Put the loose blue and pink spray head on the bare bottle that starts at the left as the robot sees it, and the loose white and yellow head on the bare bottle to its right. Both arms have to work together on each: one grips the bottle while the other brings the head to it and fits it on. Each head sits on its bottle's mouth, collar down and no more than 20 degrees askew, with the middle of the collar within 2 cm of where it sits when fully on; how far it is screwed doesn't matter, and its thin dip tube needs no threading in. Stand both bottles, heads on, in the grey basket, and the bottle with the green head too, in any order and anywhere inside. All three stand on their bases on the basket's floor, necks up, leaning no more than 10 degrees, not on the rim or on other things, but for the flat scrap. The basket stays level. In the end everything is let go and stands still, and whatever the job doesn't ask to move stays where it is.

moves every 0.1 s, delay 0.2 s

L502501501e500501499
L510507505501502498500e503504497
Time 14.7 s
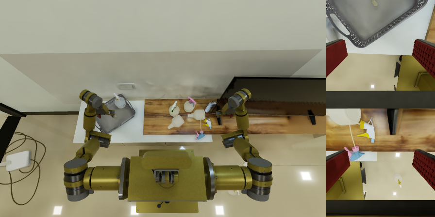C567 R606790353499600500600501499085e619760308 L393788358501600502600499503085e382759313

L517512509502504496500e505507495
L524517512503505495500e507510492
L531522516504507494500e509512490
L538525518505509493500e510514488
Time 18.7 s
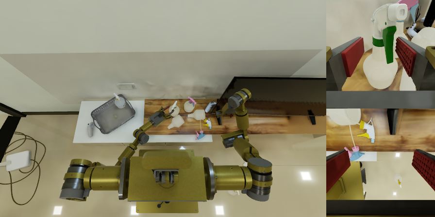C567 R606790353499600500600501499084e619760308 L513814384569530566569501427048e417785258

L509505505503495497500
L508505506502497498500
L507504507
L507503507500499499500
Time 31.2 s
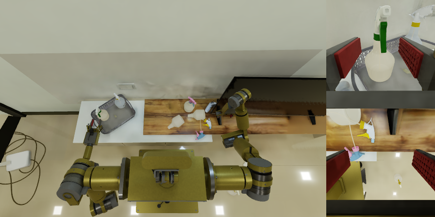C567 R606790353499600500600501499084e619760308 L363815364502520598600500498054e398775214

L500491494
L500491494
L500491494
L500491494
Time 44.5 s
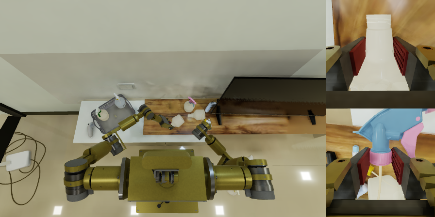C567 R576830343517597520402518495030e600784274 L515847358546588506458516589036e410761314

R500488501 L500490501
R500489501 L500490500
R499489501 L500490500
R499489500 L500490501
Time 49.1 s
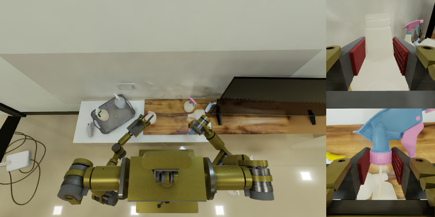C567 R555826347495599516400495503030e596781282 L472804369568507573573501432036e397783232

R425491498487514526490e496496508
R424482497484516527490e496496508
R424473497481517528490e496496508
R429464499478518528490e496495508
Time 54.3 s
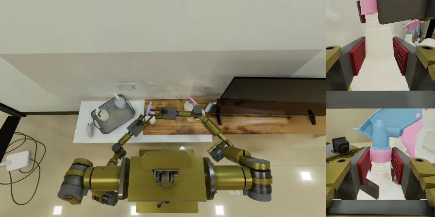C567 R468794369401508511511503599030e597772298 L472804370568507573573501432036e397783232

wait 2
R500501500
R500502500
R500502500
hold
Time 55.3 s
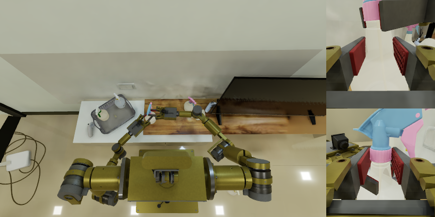C567 R469796369401508511511503599030e598772299 L472805370568507573573501432036e397783232

hold
hold
hold
hold
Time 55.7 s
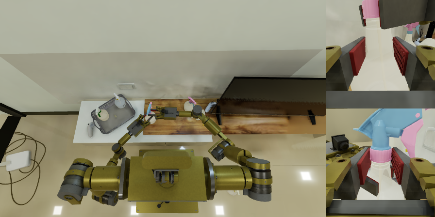C567 R468795369401508511511503599030e599771299 L472805370568507573573501432036e397783232

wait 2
R500500500500500500514
R500500500500500500508
R500500500500500500507
hold
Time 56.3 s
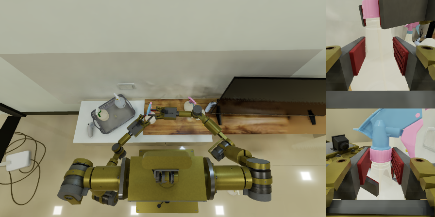C567 R468795369401508511511503599032e599771299 L472805370568507573573502432036e397783232

hold
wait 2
R504500499
R509500499
R510500499
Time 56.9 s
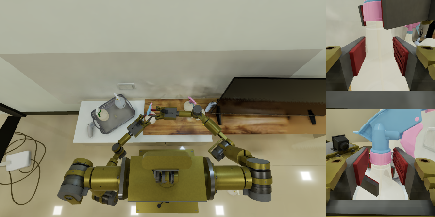C567 R469795369401508511511503599036e599771299 L472805370568507573573502432036e397783232

R510500499
R510501499500500500507
R510501500500500500507
R506500500500500500505
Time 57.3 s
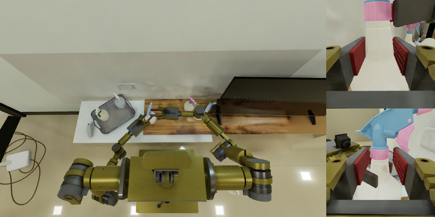C567 R473795369401508511511502599036e602772298 L472805370568507573573502432036e397783232

R505499500
R507499499
R506500499
R505499500
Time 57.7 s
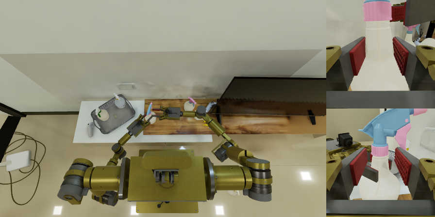C567 R476795368401508511511502599041e605772298 L472805370568507573573502432036e397783232

R505498500
R505498500
R504498500
R505495499
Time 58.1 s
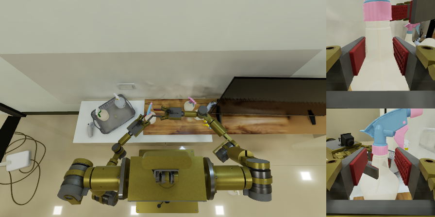C567 R478795368401508511511502599041e607772297 L472805370568507573573502432036e397783232

R506492499
R506492500
R505492500
R503496500
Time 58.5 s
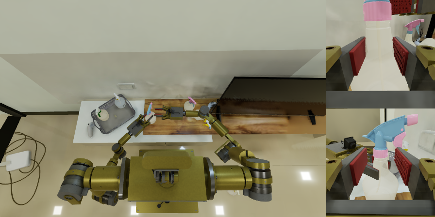C567 R480792368401508511511503599041e609772297 L472805370568507573573502432036e397783232

hold
hold
hold
R500501498500499499500e500499501
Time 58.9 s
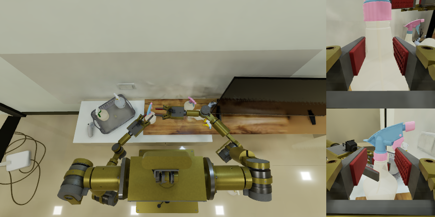C567 R481790368401508511511503599041e611772297 L472805370568507573573502432036e397783232

R501506493500497497500e501499501
R503513487502495494500e503499501
R506519482503494491500e505499501
R509526478503492488500e507498501
R514533476504491485500e508497502
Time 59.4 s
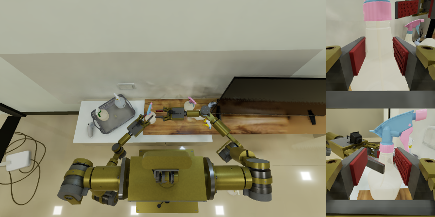C567 R482795364401515506506501600041e612772297 L472805370568507573573502432036e397783232

R521539478505491482500e509497502
R529542481505492480500e510497502
R536543487506493478500e511497502
R543544493507494476500e510496502
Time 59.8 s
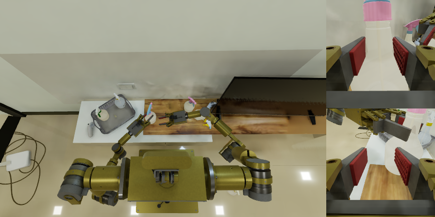C567 R490810354408539494492496600041e615771298 L472805370568507573573502432036e397783232

R549541501507497475500e511496502
R553536509507500476500e511496502
R557530517509502476500e511496502
R557521521510503477500e511495502
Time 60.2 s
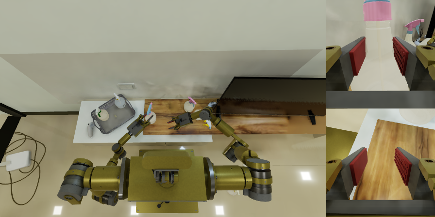C567 R506827351426566493484492598041e619770298 L472805370568507573573502432036e397783232

R556513525510505479500e510495502
R555506529510507480500e509496502
R550499528510507483500e508496502
R544493528511507486500e508497500
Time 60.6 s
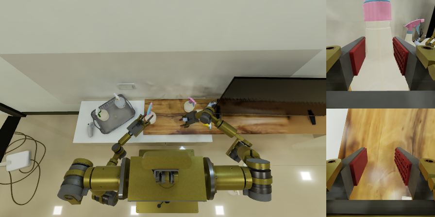C567 R535837361457590509486484598041e624767299 L472805370568507573573502432036e397783232

R537491523509507489500e507497500
R529491519508506491500e506497501
R521492514506504494500e504498500
R512495508503502497500e502499500
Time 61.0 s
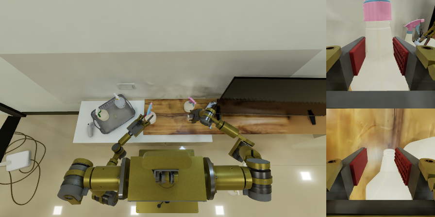C567 R554835372479594526492472596041e627766299 L472805370568507573573502432036e397783232

R504498503e501500500
hold
hold
hold
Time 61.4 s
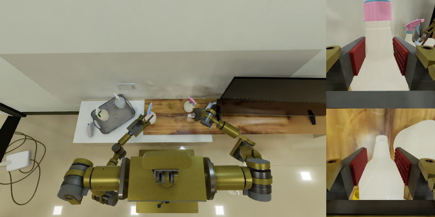C567 R558833375484594530493469595041e628766300 L472805370568507573573502432036e397783232

hold
L489499504500498499490e501499499
L459498515501490498490e507498493
L421498524501480498490e515495485
L391501520501474498490e521492481
L370504508501470500490e525490479
L364507492501469501490e526488479
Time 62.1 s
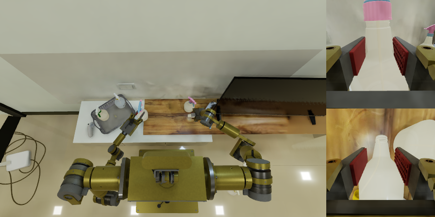C567 R558833375484594530493469595041e628766300 L448804377552504585585501448036e401782228

L375509477500471502490e524488482
L400508471499476502490e520489485
L441505478499486502490e513493492
L479502491500495501490e505498497
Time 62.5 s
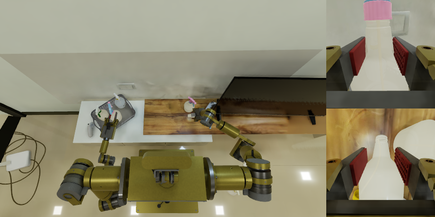C567 R558833375484594530493469595041e628766300 L394806374511503599599503489036e410777220

L496501498
hold
hold
hold
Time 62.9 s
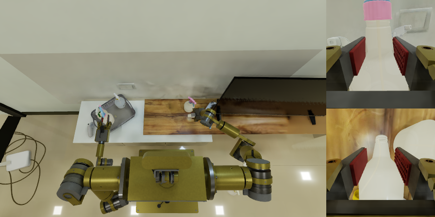C567 R558833375484594530493469595041e628766300 L383807369502504600600505498036e413776218

L500504500
L500508500
L500511500
L500510500e491502500
L500511500e489501498
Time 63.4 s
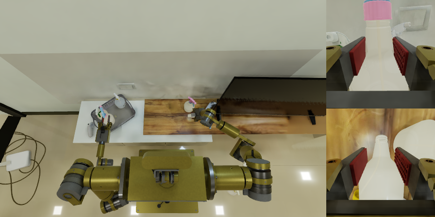C567 R558833375484594530493469595041e628766300 L384809369502504600600505498036e413776218

L501510501
L500510500
L500510500
L500510500
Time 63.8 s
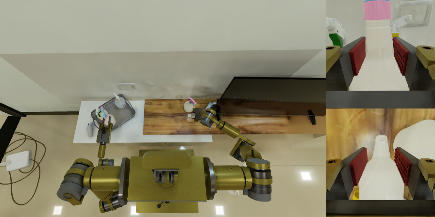C567 R558833375484594530493469595041e628766300 L384814369502504600600505498036e411777219

L499510500e491502500
L499510500e489502499
L501510500
L501510500
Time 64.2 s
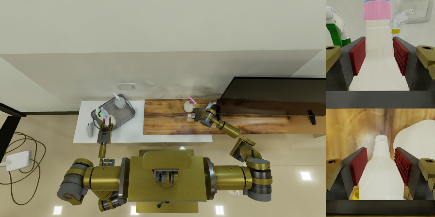C567 R558833375484594530493469595041e628766300 L383818369502503600600505498036e410778220

L500510500
L499510501
L499510501e491502502
L500511500e490502501
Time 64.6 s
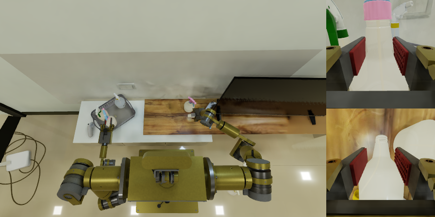C567 R558833375484594530493469595041e628766300 L384823369502504600600505498036e408778222

L501511499
L500507500
L500504500
L500503500
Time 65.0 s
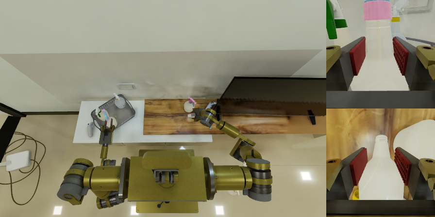C567 R558833375484594530493469595041e628766300 L384827369502504600600505498036e406779223

L500504500
L500504500e491500498
L500503501e490500498
L501501501500501499520
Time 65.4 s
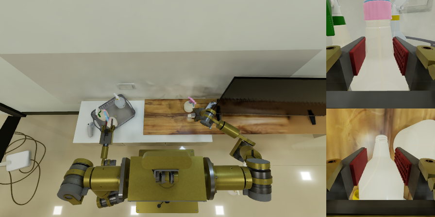C567 R558833375484594530493469595041e628766300 L384828369502503600600505498036e405780224

L500500500499500500520
L500500500500500500519
L500500500500500500508
hold
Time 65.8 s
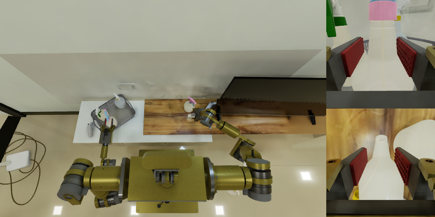C567 R558833375484594530493469595041e628766300 L383828370502504600600505498050e402780224

hold
hold
L500499495
L500499491
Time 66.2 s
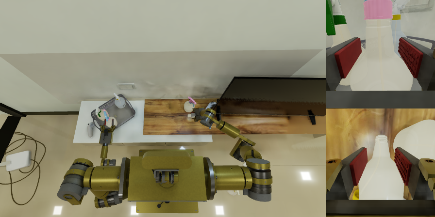C567 R558833375484594530493469595041e628766300 L383829370502504600600505498054e403780223

L500499489
L500498490
L500499494
L500497494
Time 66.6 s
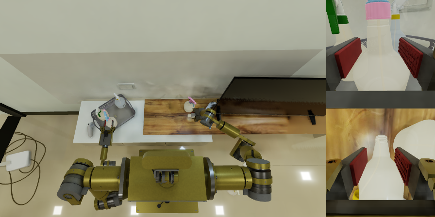C567 R558833375484594530493469595041e628766300 L383829366502504600600505498054e403779221

L500494492e493496489
L500493492e492495488
L500492493
L500492493
